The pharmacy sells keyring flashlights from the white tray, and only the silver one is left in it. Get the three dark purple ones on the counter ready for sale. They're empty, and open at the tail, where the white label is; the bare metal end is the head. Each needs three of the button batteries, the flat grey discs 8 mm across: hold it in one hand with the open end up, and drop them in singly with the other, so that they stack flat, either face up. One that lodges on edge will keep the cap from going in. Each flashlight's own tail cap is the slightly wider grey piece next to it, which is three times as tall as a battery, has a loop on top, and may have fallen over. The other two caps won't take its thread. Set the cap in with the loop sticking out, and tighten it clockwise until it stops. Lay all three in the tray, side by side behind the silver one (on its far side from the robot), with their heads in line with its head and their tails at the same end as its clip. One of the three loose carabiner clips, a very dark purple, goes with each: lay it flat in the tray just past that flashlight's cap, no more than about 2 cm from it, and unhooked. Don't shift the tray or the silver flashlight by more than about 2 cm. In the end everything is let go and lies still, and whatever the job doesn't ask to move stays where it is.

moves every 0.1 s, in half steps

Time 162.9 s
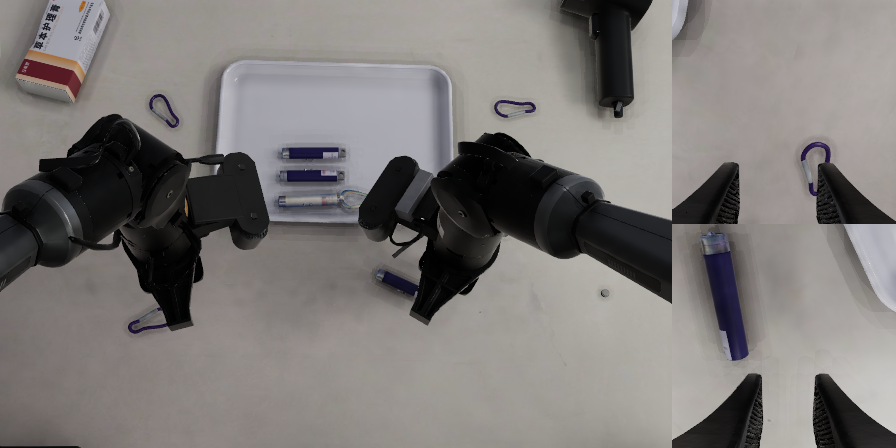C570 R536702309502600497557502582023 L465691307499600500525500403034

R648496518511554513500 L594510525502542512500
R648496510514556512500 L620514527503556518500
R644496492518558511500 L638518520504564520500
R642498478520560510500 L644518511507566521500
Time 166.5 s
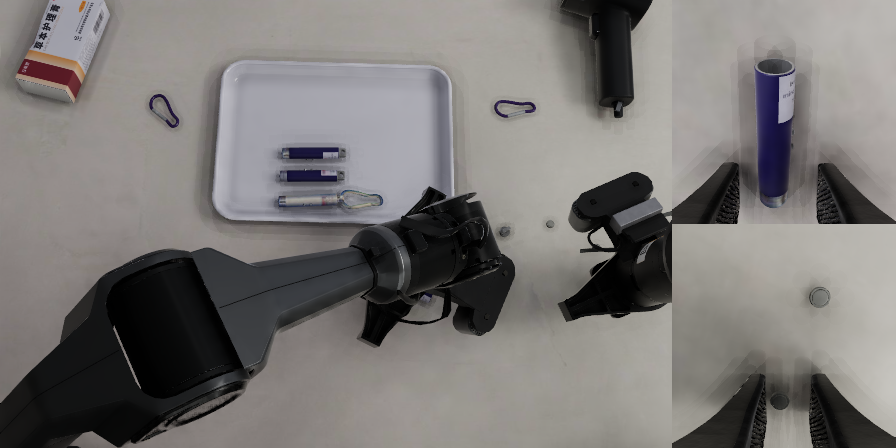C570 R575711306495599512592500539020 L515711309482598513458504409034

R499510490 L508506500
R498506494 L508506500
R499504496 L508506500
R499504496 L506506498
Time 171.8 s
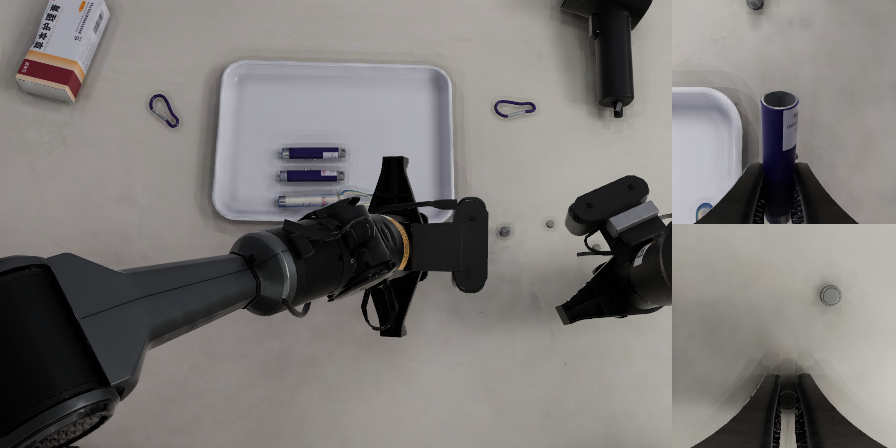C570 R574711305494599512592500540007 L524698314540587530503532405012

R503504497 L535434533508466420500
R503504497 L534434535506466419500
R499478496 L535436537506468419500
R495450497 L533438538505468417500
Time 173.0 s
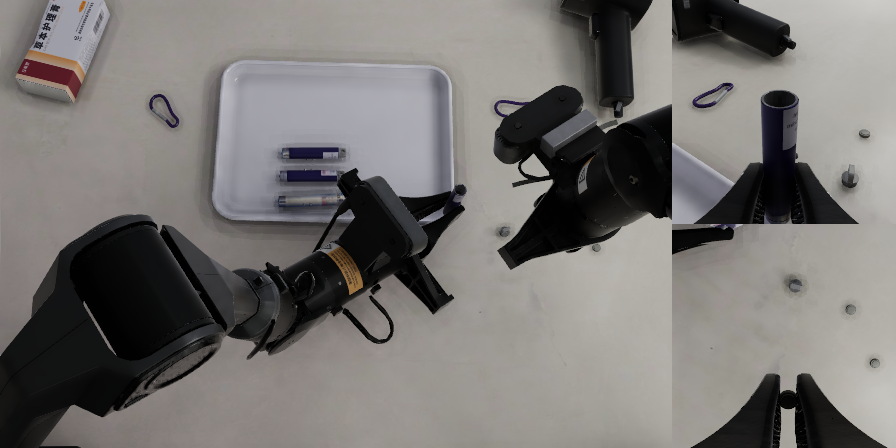C570 R553680313492599511584501554007 L534698325579526555557501418012

R428490550 L511492507503500491500
R426494551 L513476507504500492500
R431496549 L513466508506500492500
R435496548 L513466508504500492500
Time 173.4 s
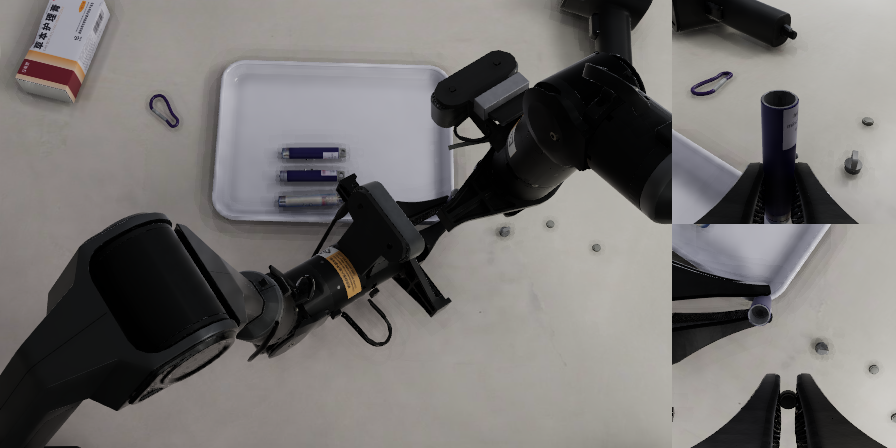C570 R539681322492599510584501554007 L533702325579525555557500418012

R460494532 L513466507504500492500
R481490514 L513468507504500492500
R495488504 L510470505505500494500
R499488503 L506474505503500495500
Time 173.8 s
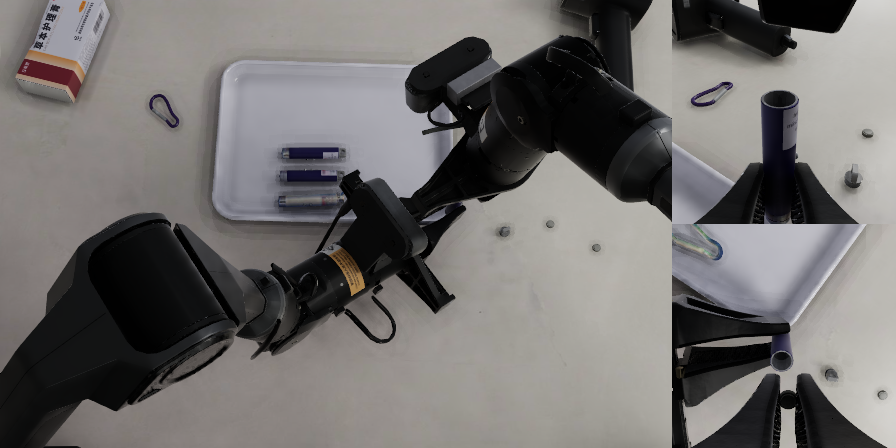C570 R535682325492599510584501554007 L535700326580523555557500418012

R499488503 L503482503
R501488502 L503490501
R501492502
R501494502
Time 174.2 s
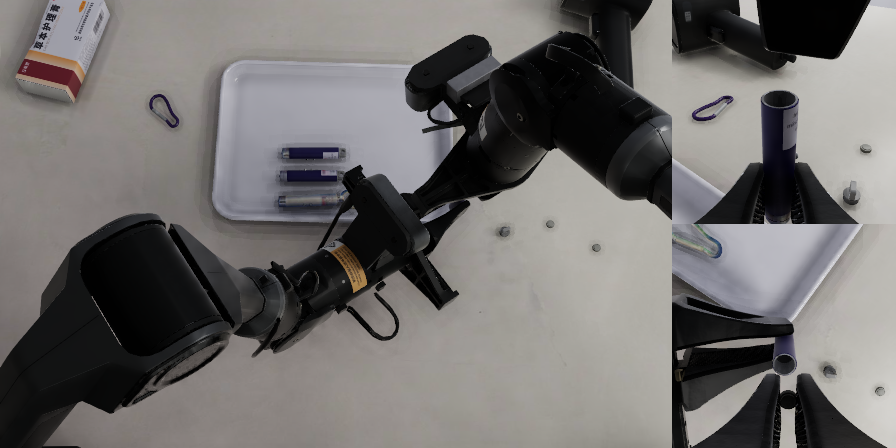C570 R536681325493599510584501554007 L535697326580522556557500418012

R501496502
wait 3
R497508503
R494516506
R492522507
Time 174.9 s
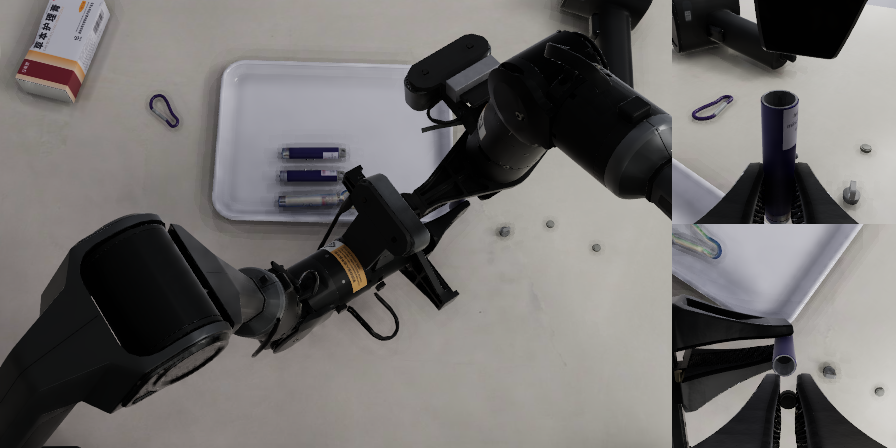C570 R535681325493599509584500554007 L535698326580522556557500418012

R490528509
R492526509
R495522506
R498518501
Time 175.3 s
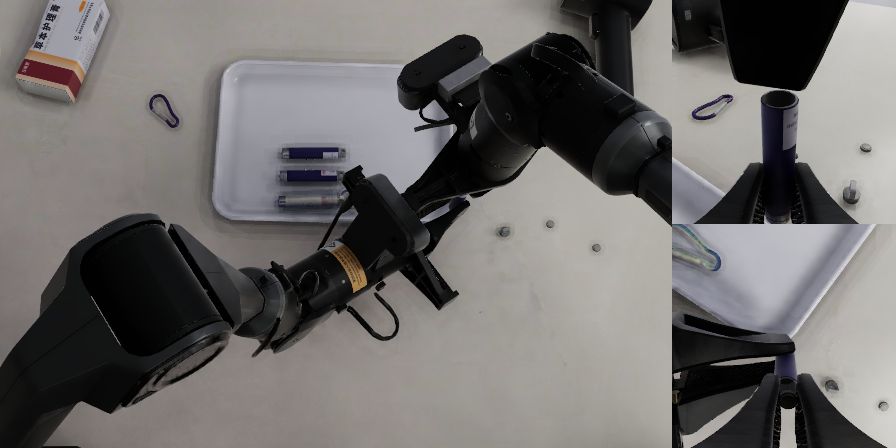C570 R534684327493599510584500554007 L535698326580522556557500418012

R499514498
R499512498
R501512497
R501512497
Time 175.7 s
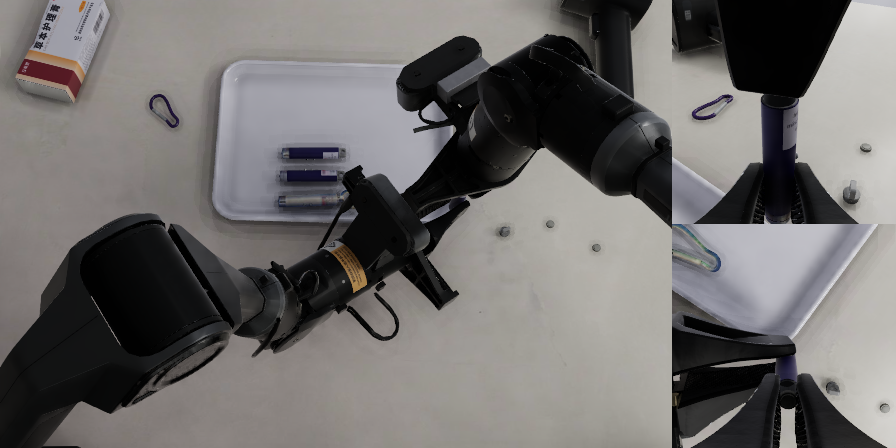C570 R534684326493599510584500554007 L535698326580522556557500418012

R499510498
R500506500
hold
hold
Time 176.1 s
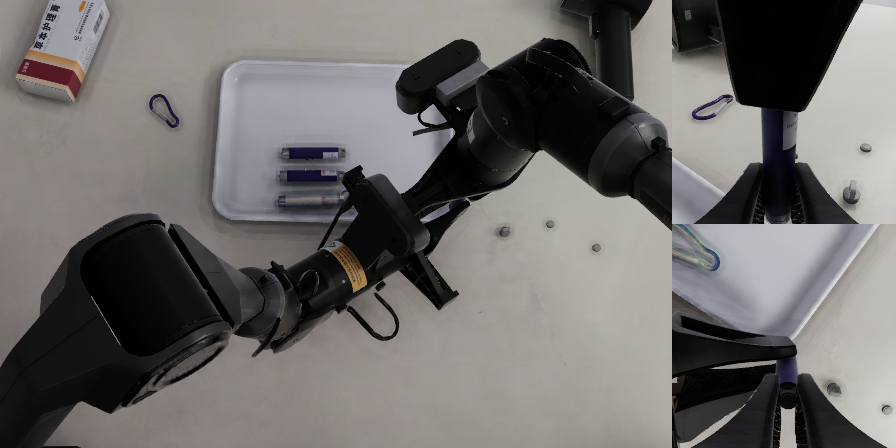C570 R534685326493599510584500554007 L535698326580522556557500418012

hold
R500500500500500500514
R500500500500500500508
hold
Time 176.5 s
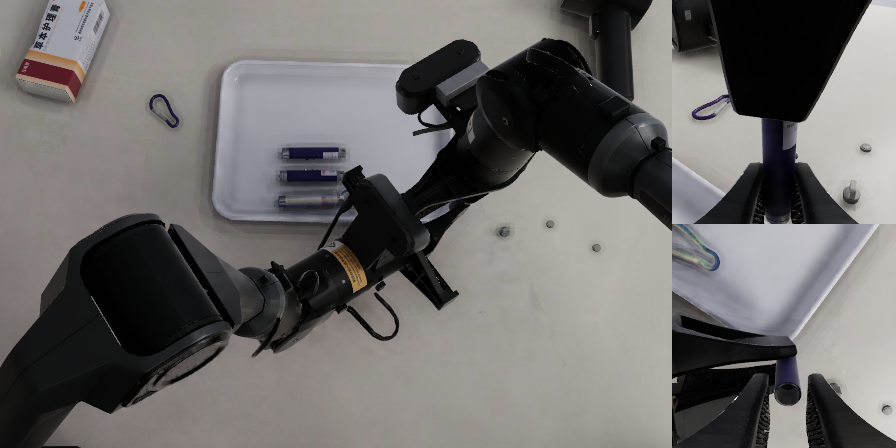C570 R534685326493599510584500554016 L535698326580522556557500418012

hold
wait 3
R516490499
R530478497
R569500493
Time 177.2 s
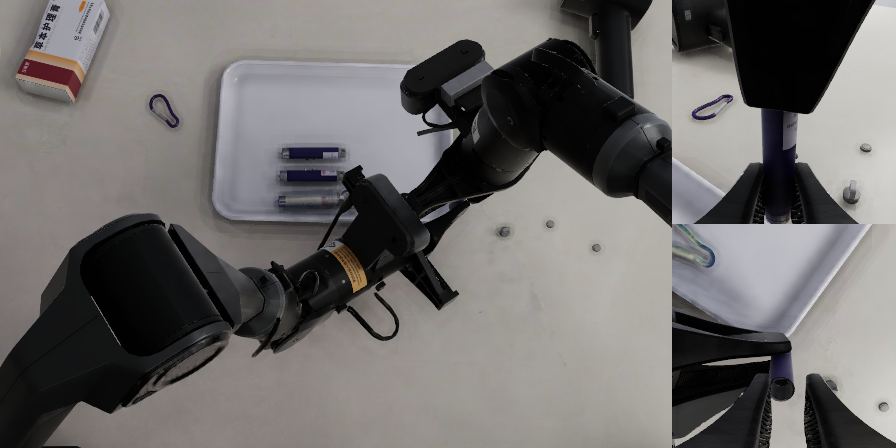C570 R536685326493599510584500554015 L535698326580522556557500418012

R601522489
R613566486
R604592490
R583598497505500503506
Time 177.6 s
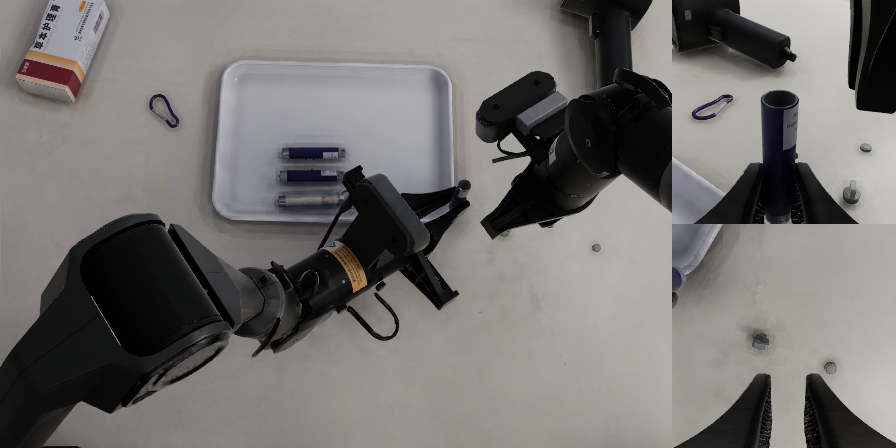C570 R555696323495599508584500554016 L535698326580522556557500418012

R570592501505500503506
R542576506
R519560509
R505540509
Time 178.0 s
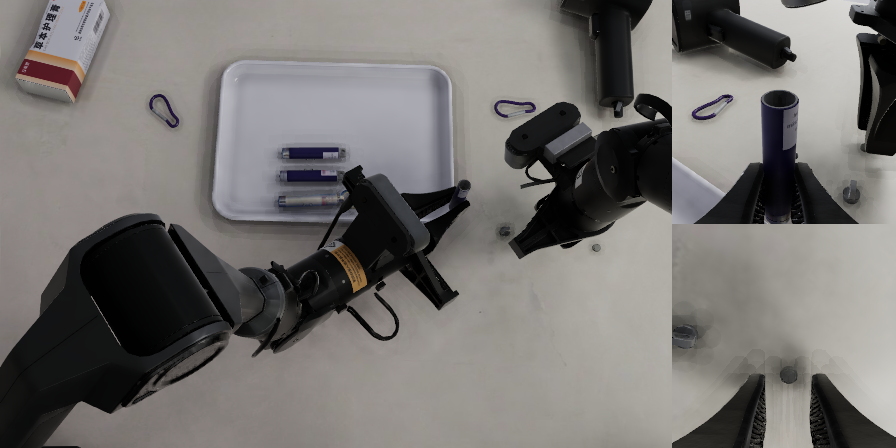C570 R562709323494599510584500554020 L535698326580522556557500418012

R500528506
R499514503
R499506503
R499504503
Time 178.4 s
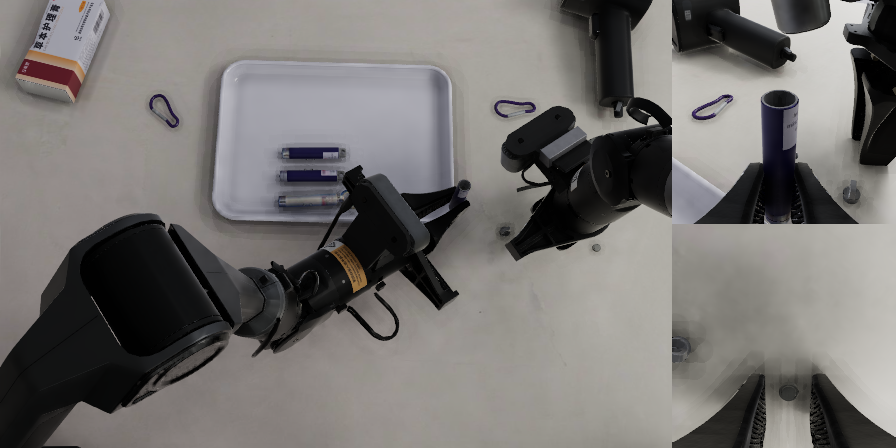C570 R562711324494599510584500555020 L535698326580522556557500418012

R500504500
R498504501
R499504503
R501504502
R500504500
R498504501
R498504501
R499504503
R500504500
R500504500
R499504503501502502495
R498504501501502502495
R500504500501502502491
R500504500501502502492
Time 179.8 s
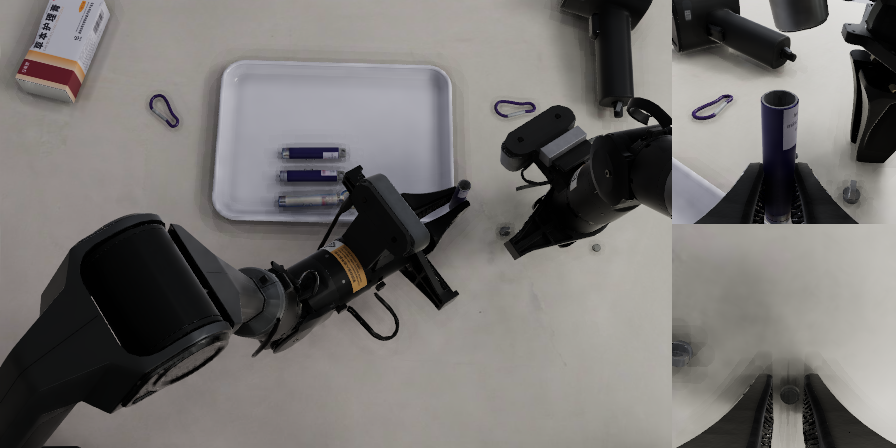C570 R561711324493599511584500554014 L535698326580522556557500418012

R502504499498500501494
R503504497498500501495
R503504497498500501495
R504504499498500501495
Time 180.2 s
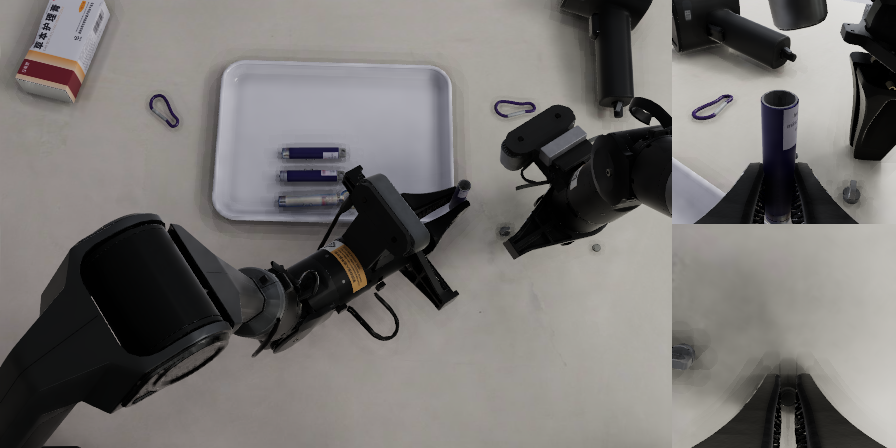C570 R561711324492599511584501554007 L535698326580522556557500418012

R504504499497500499495
R504504499499500498495
R503502497499502498506
R503502497
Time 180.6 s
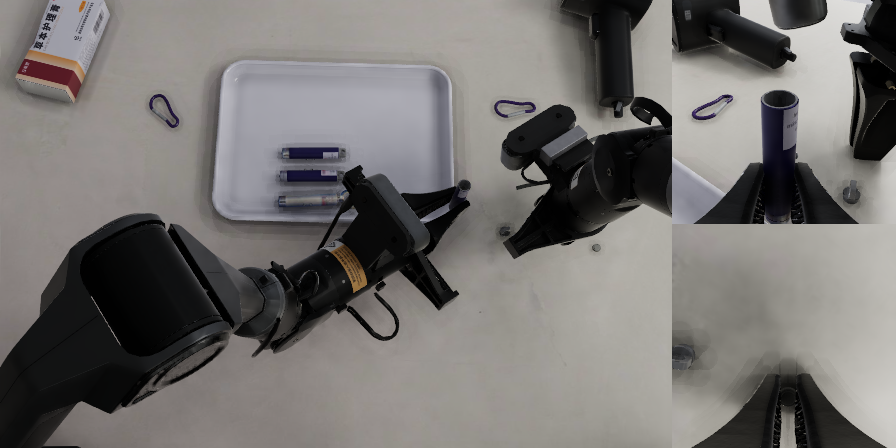C570 R561711324492599511585501553007 L535698326580522556557500418012

R497482499
R493460498
R472424496
R450390501500498500500
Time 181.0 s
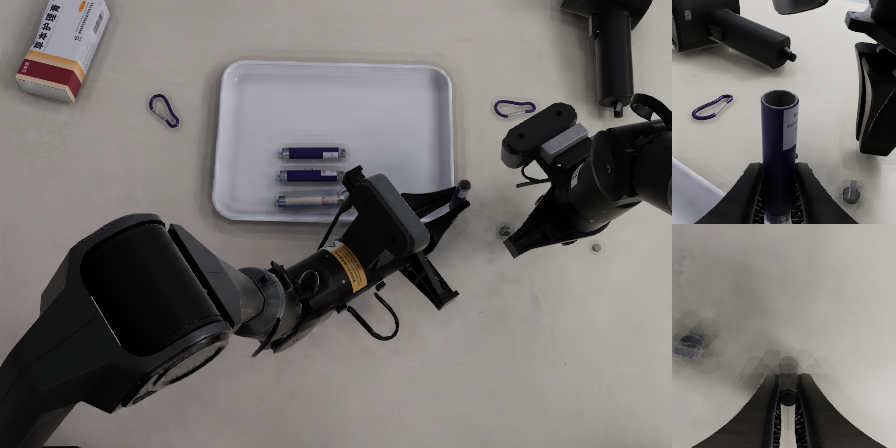C570 R561709323493599509585501552007 L535698326580522556557500418012

R428368506
R420360504
R414382500503498501500
R411404498
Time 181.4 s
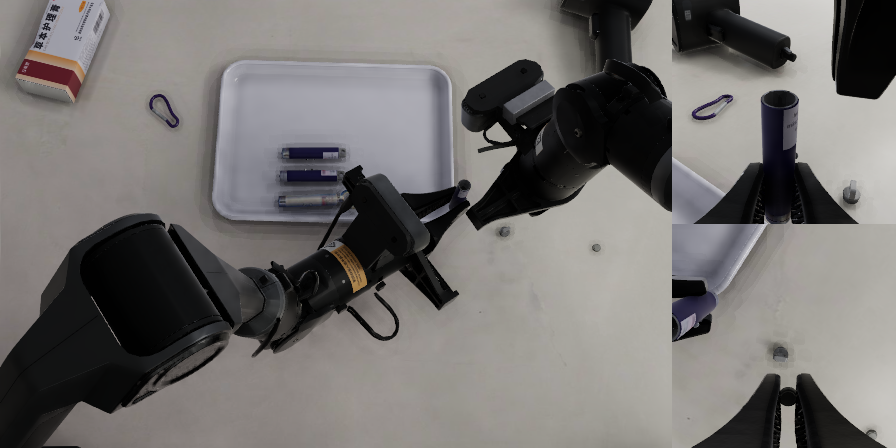C570 R547689324493599509584501554007 L535698326580522556557500418012

R417438497
R422460497
R451478497
R474482498
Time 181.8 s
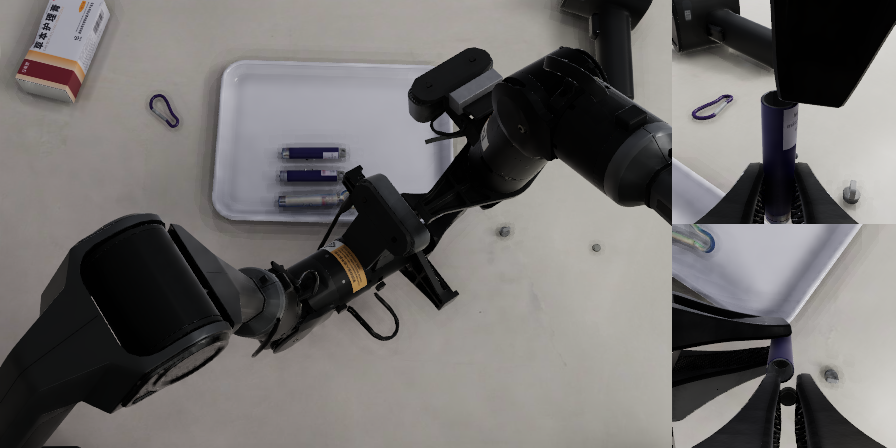C570 R536685324493599509584501554007 L535698326580522556557500418012

R491482499
R496480501
R494480502
R496480499
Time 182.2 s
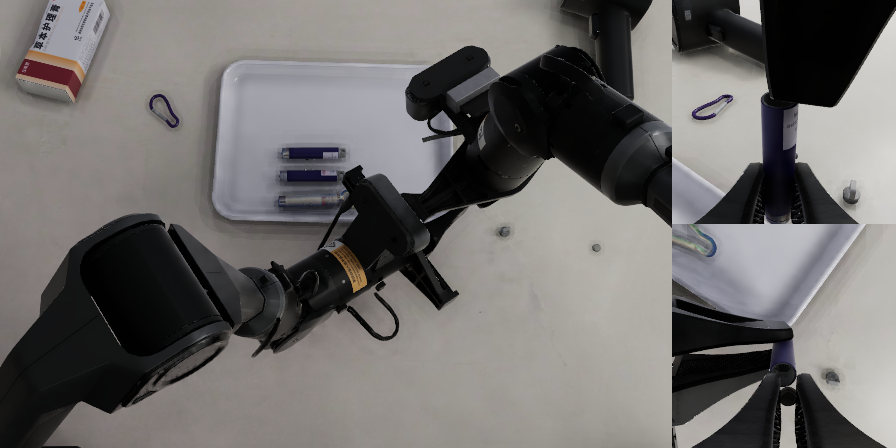C570 R536685325493599510584501554007 L535698326580522556557500418012

R496484499
R497488499
R498488501
R499490503
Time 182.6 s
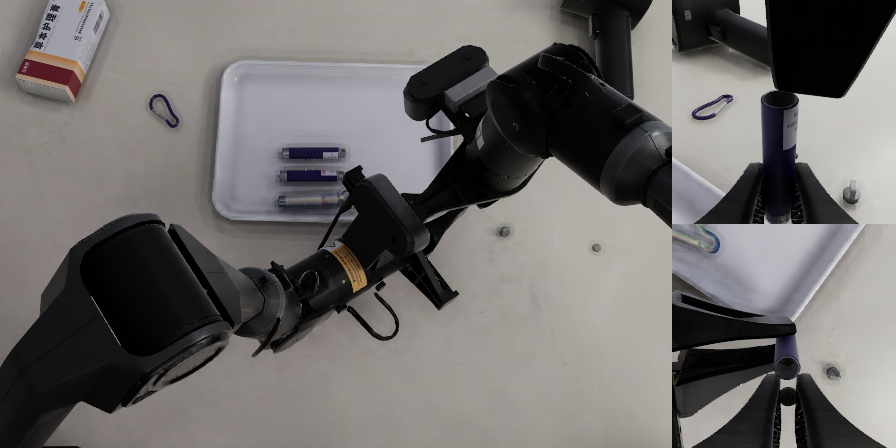C570 R536684324493599509584501554007 L535698326580522556557500418012

R499494503
hold
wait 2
R494506508
R490510514
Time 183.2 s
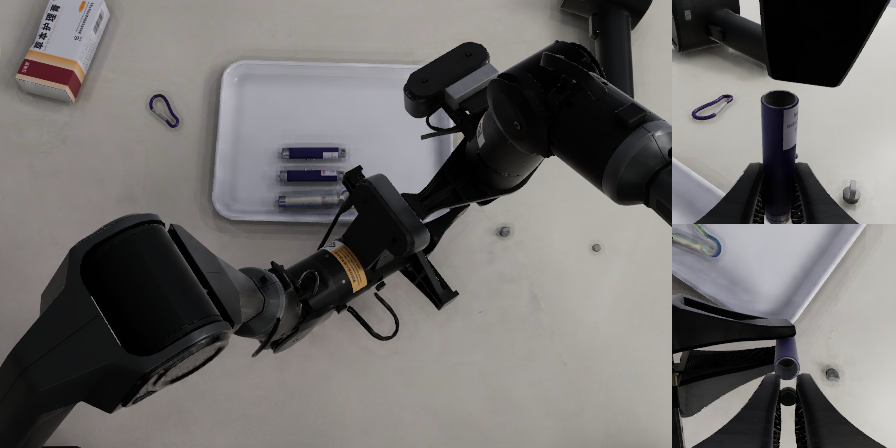C570 R535683325493599510584501554007 L535698326580522556557500418012

R490514514
R492520509
R495518506
R495514506
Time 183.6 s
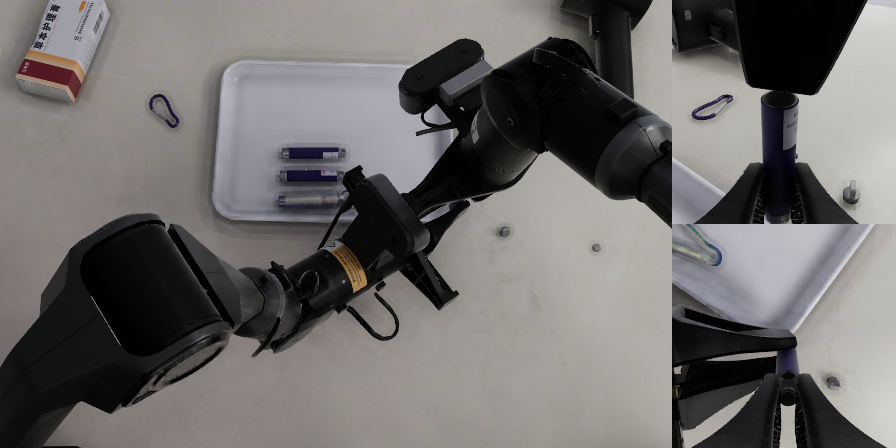C570 R534684326493599510584501554007 L535698326580522556557500418012

R497512505
R497512503
R497512503
R497512503
R499510503
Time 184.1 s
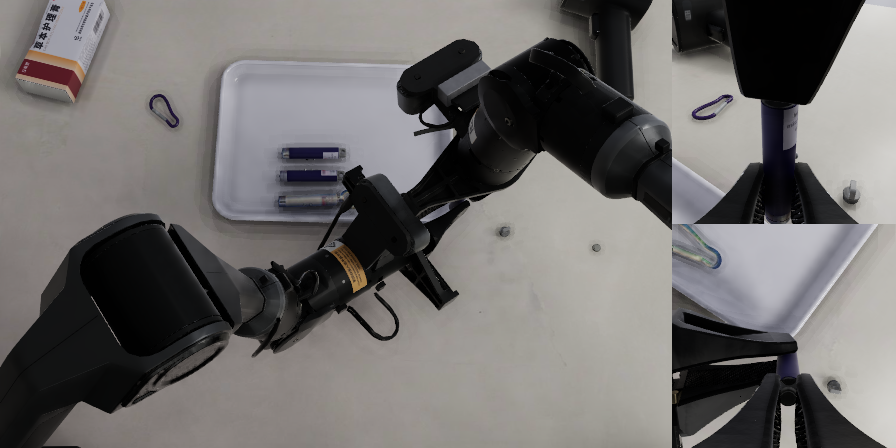C570 R534685326493599510584501554007 L535698326580522556557500418012

R501506502
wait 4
R501502497
R503502495
R503502497
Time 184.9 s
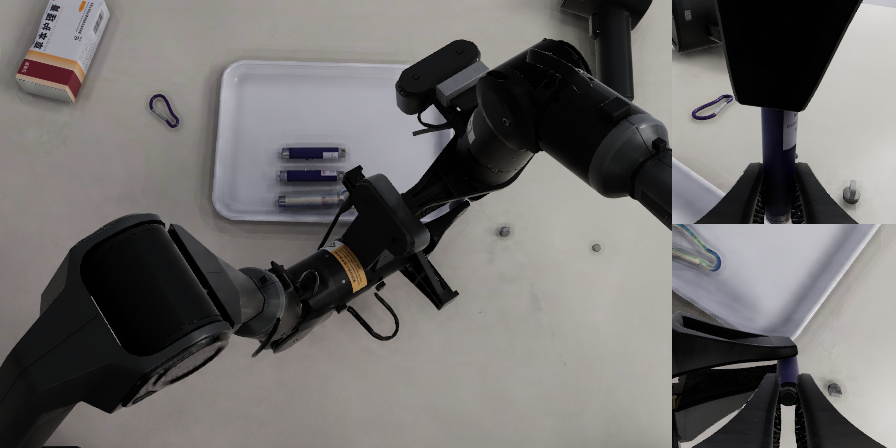C570 R534685326493599510584501554007 L535698326580522556557500418012

R503502497
hold
R503500497
hold
hold
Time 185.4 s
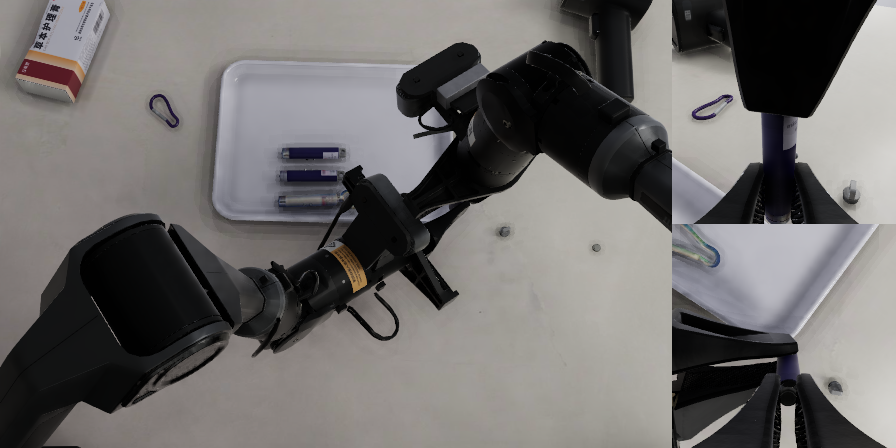C570 R534686326493599510584501554007 L535698326580522556557500418012

hold
hold
R500498500502500499514
R500498500502500499508
hold
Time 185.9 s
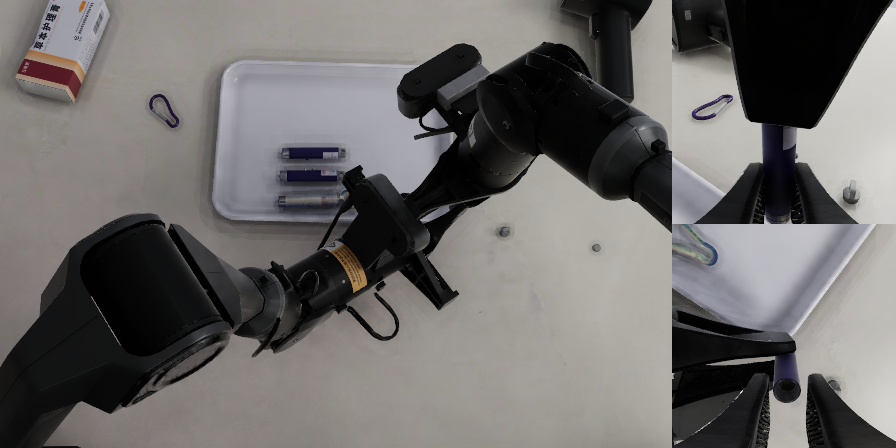C570 R535686326494599510584500554017 L535698326580522556557500418012

hold
hold
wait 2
R511488496
R525478494
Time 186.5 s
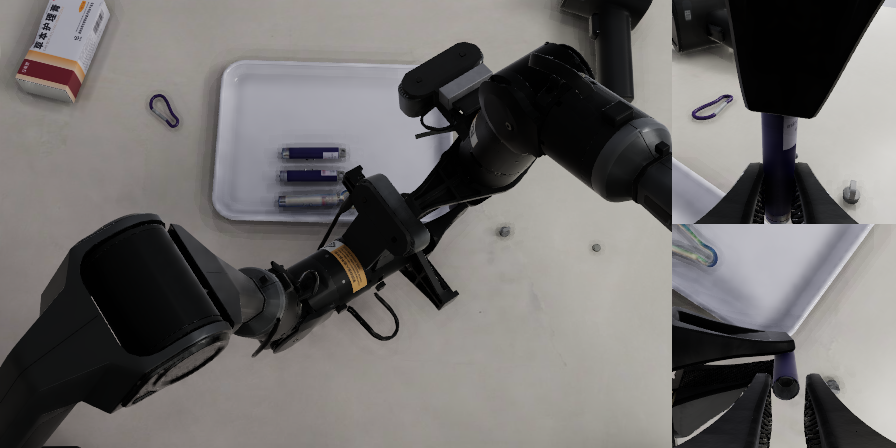C570 R535685326493599511584500554015 L535698326580522556557500418012

R564494484
R599516475497504499500
R620552469495510497500
R619574473498514501500
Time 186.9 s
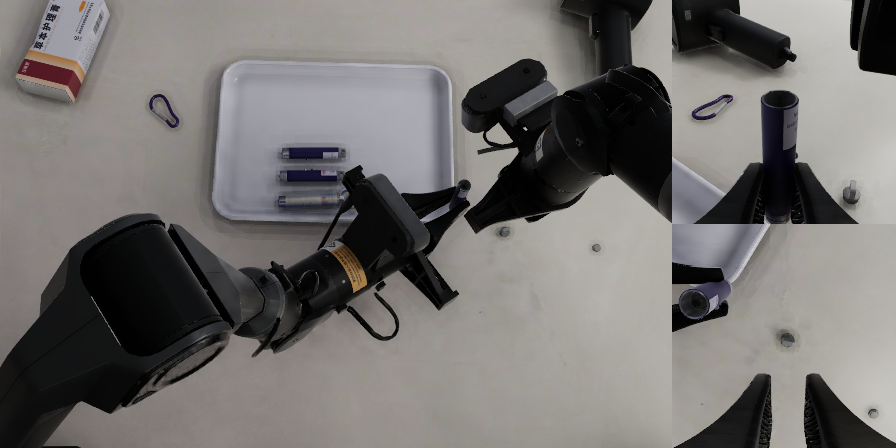C570 R551688322495599510586499551015 L535698326580522556557500418012

R614586477501516502505
R613588479501516502500
R596580485501514504500
R582574489503512503500
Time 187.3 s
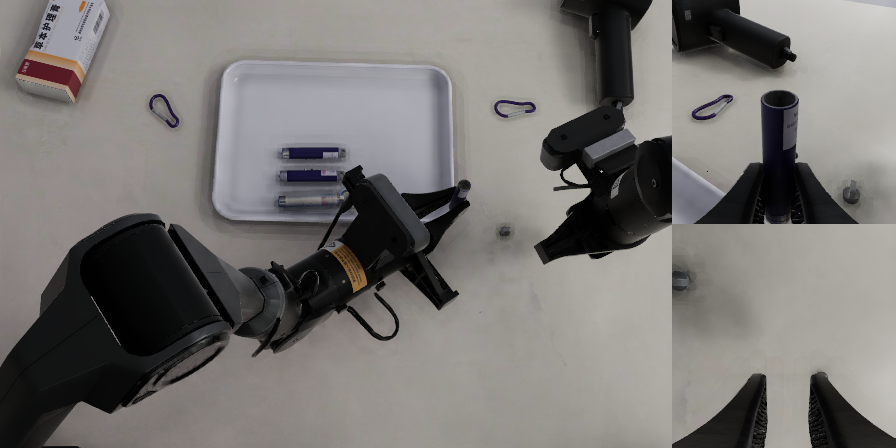C570 R569701317495599511590500543019 L535698326580522556557500418012

R549566495501508502500
R523558501
R507544502
R503534501
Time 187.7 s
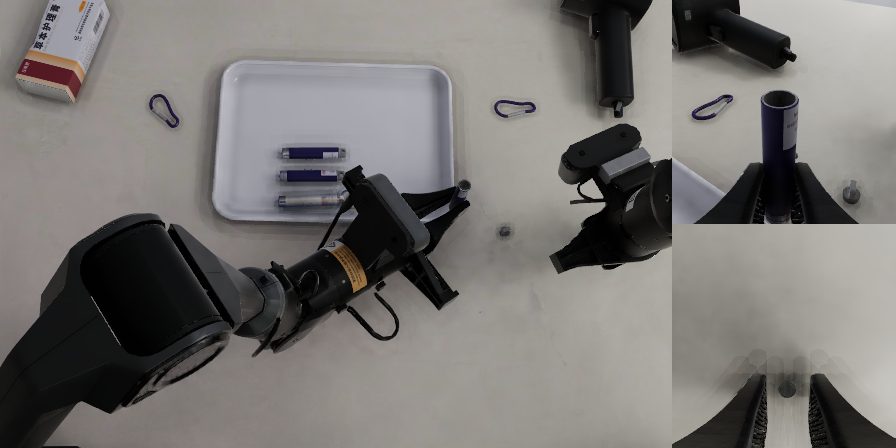C570 R573709318495599513591499541019 L535698326580522556557500418012

R501524497
R501516496
R500512494
R500510494
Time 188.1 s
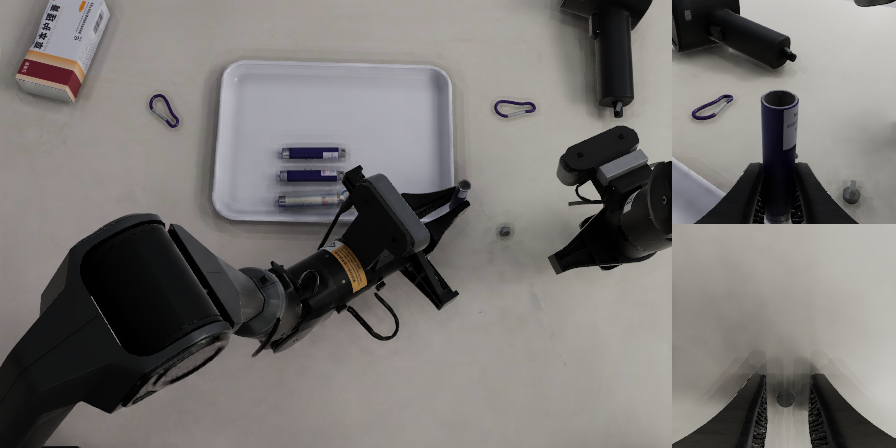C570 R573710318495599513591499541019 L535698326580522556557500418012

R500510494
R500510494
R501508496
R499506498
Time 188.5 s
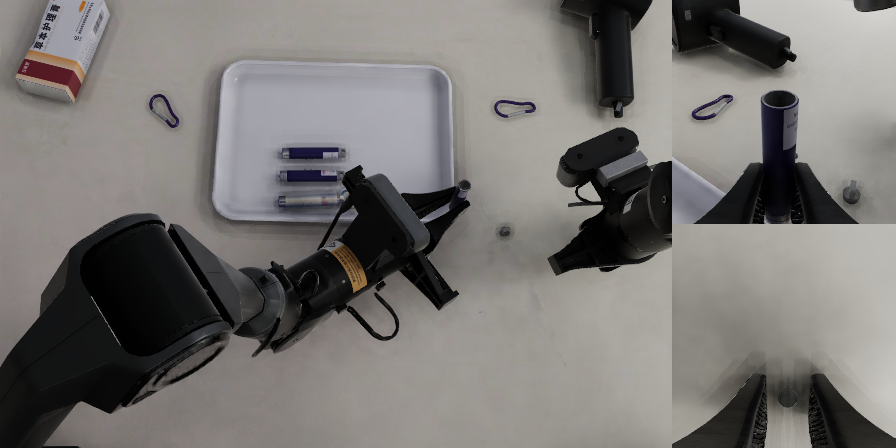C570 R573711318494599512591500540019 L535698326580522556557500418012

R499504498
R499504498
R499504498
R499504498
R499504498
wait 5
R499504498498500501495
R499504498498500501495
R501502497500500500491
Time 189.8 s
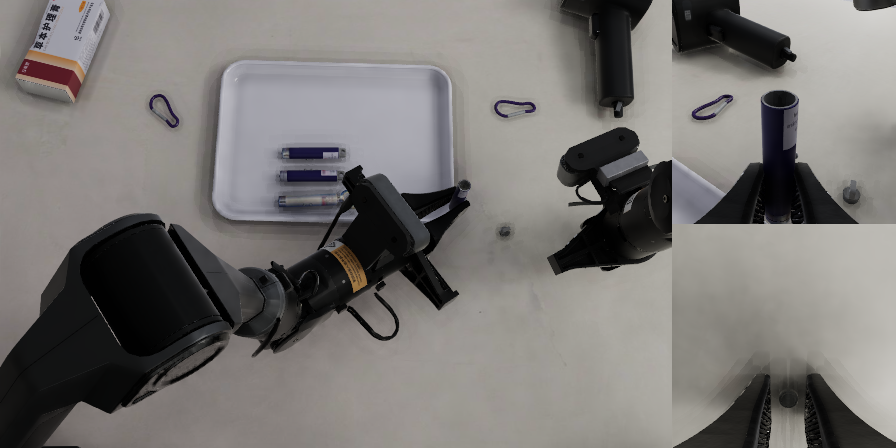C570 R573711318494599512592501540014 L535698326580522556557500418012

R501504497499498498493
R501502497499498498494
R501502497500500500495
R501502497500500500495
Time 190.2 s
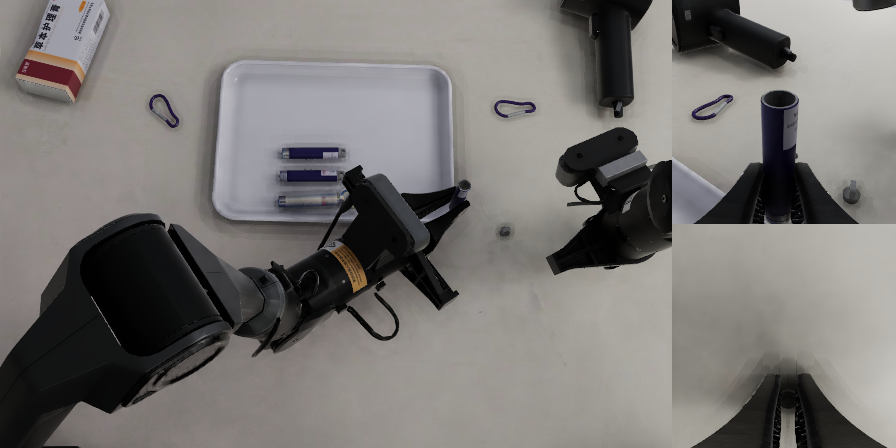C570 R573711318494599512592501540007 L535698326580522556557500418012

R503502497499500498495
R503502497499500498495
R501502497500500500506
hold
R494476500
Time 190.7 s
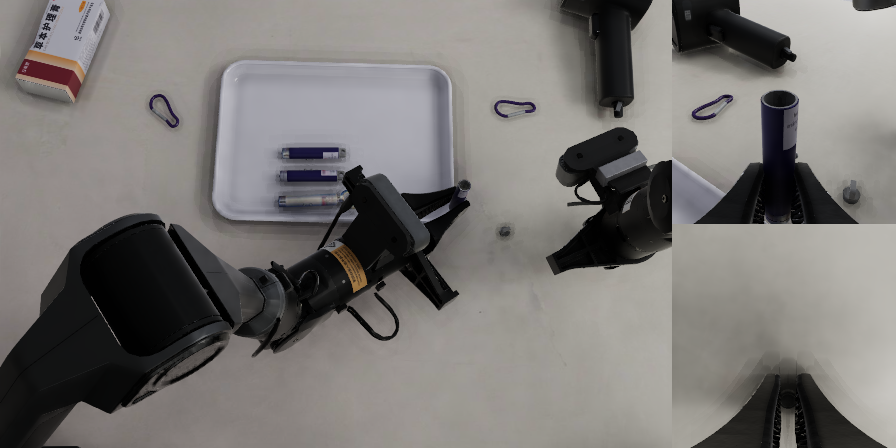C570 R573711318494599512592501540007 L535698326580522556557500418012

R484450501499498498500
R445416507497492499500
R412388519500484500500
R387372527504480501500
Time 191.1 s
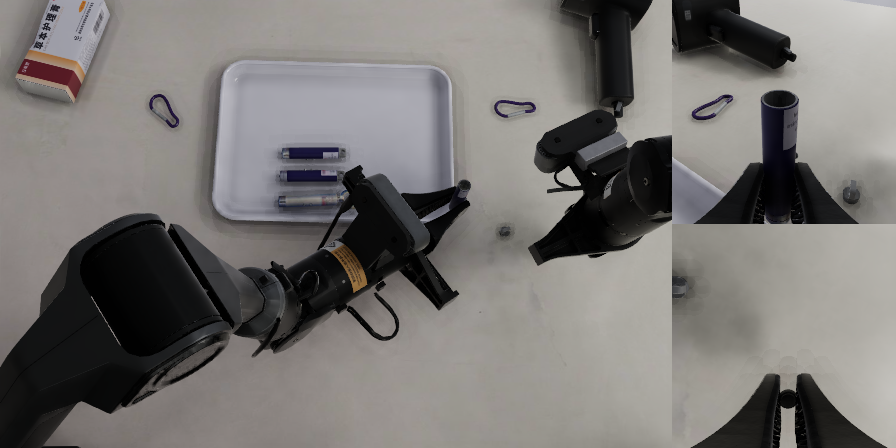C570 R564701319494599509589501545007 L535698326580522556557500418012

R378368526504480501500
R377384524504484501500
R381402523504486501500
R395436518502492499500
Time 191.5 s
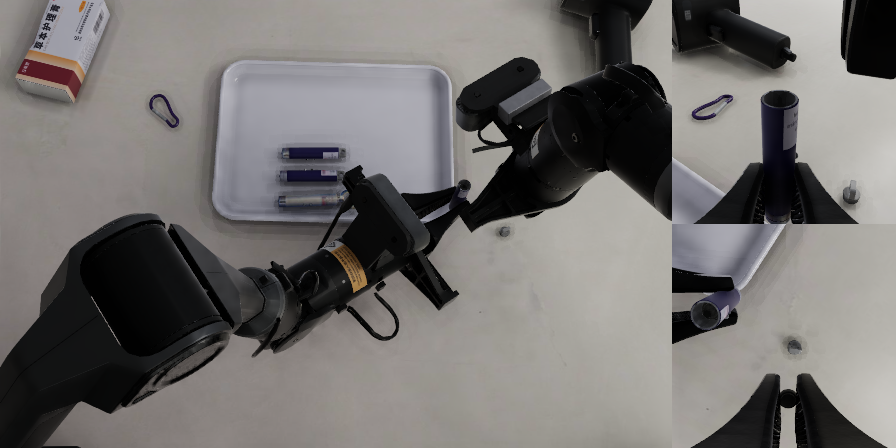C570 R544686323493599510584501554007 L535698326580522556557500418012

R408464514
R444480507
R473482502
R492480500
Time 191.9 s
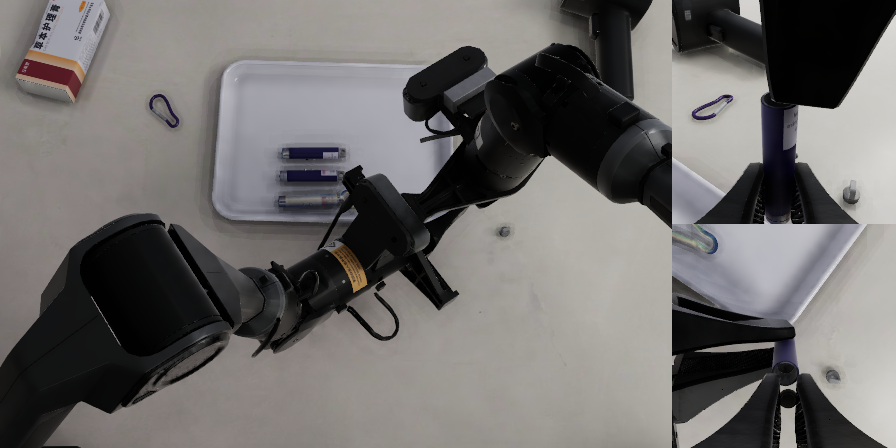C570 R536685324494599509584501554007 L535698326580522556557500418012

R494478502
R495478504
R495478504
R496482501
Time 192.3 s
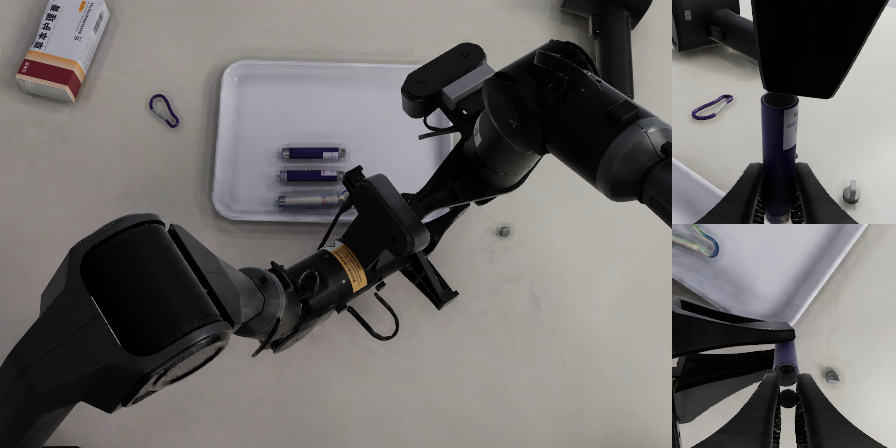C570 R535684325494599509584500554007 L535698326580522556557500418012

R498486501
R498490501
R499492503
R499494503
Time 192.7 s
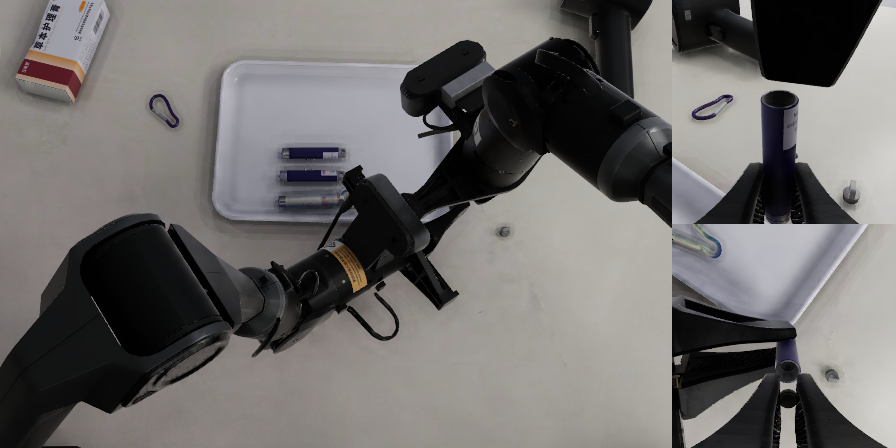C570 R535683325494599510584500554007 L535698326580522556557500418012

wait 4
R497508505
R495514510
R495518510
R496520508
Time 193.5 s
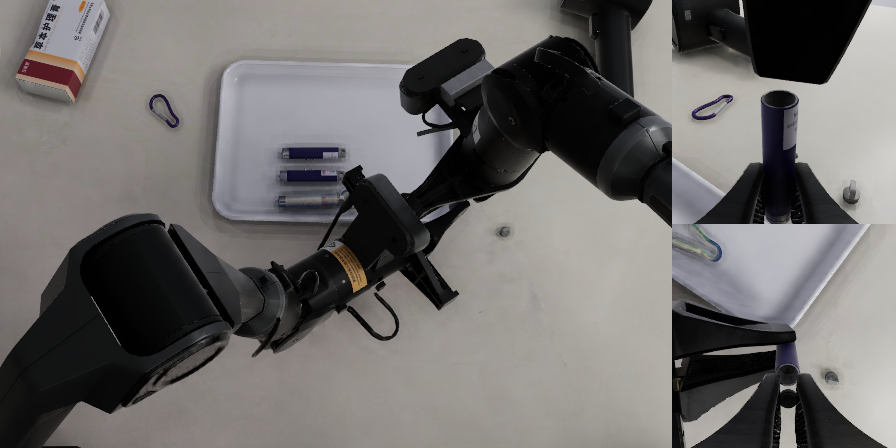C570 R535683325494599510584500554007 L535698326580522556557500418012

R497518505
R497514505
R497514505
R499514503
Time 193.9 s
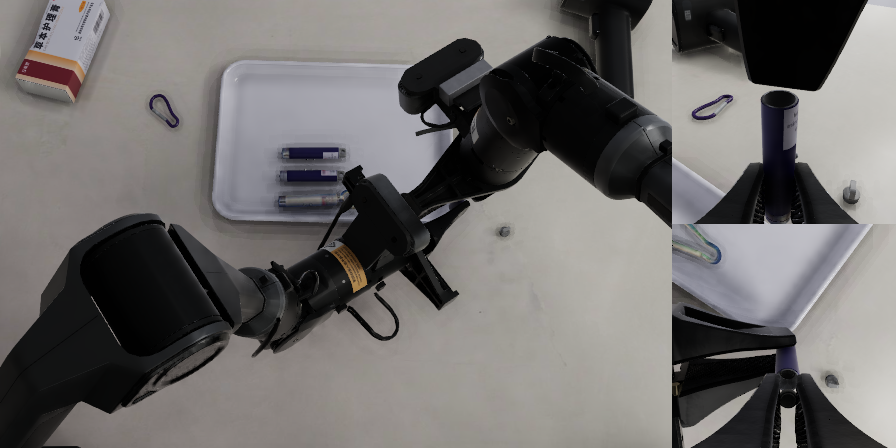C570 R535684326493599510584500554007 L535698326580522556557500418012

R499514503
R499510503
R500508500
R502506499
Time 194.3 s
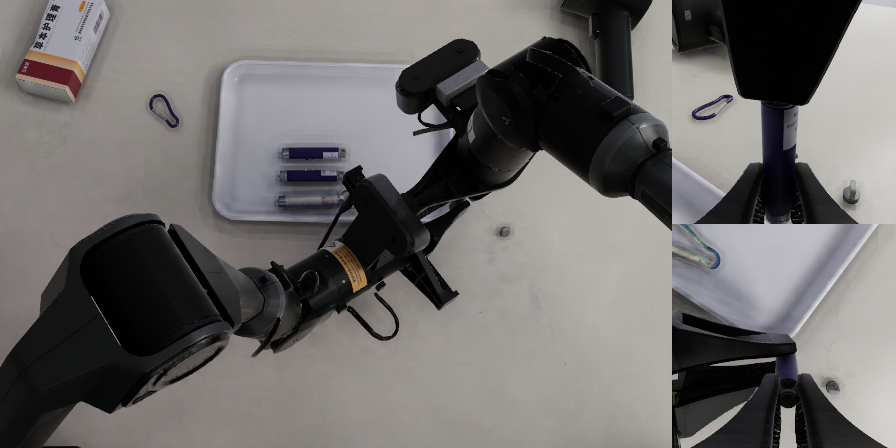C570 R534685326493599510584500554007 L535698326580522556557500418012

hold
hold
hold
R501502497500500500514
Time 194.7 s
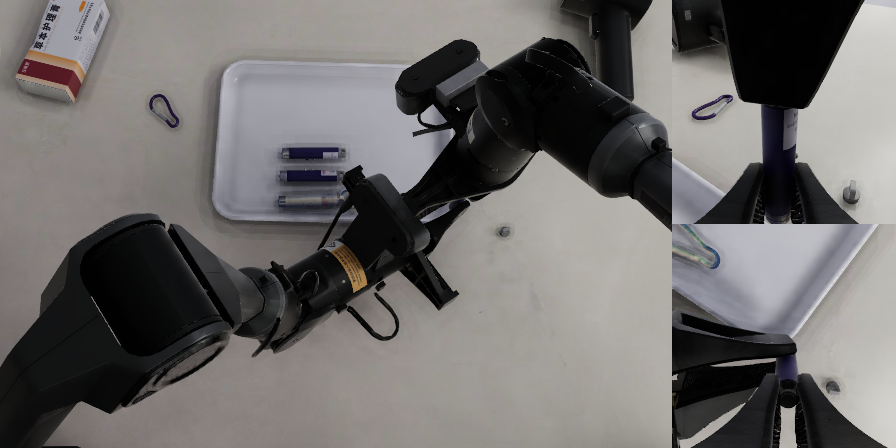C570 R534685326494599510584500554009 L535698326580522556557500418012

R502500499500500500508
hold
hold
hold
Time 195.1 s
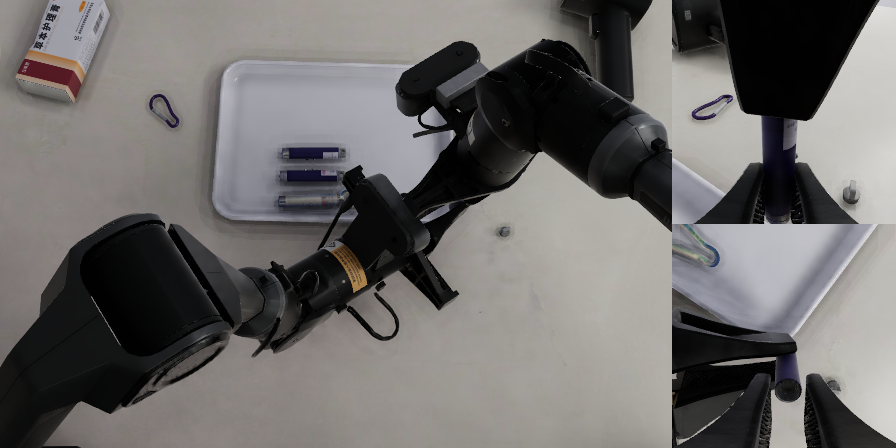C570 R534685326494599510584500554015 L535698326580522556557500418012

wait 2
R505486490
R510472480
R536482447499494498500 L491500511504496501500
R560498418499488496500 L482500524508494504500
R582534414492450488500 L470500543514488506500
